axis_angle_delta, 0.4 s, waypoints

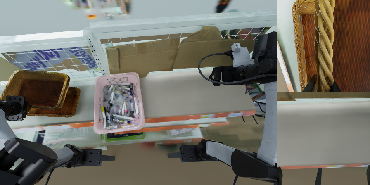R 271 -350 314, 48 1 -88, 3 -100 0, 98. L 226 528 187, 41 18 -89, 91 -11 40, 13. Camera -16 -4 790, 44 0 -90, -4 -100 -2

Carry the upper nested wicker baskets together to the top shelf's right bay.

right position: 0.0 0.0 0.0
left position: -0.2 -14.9 -0.3; rotation: 0.00 0.04 -1.00 22.9; gripper: 0.0
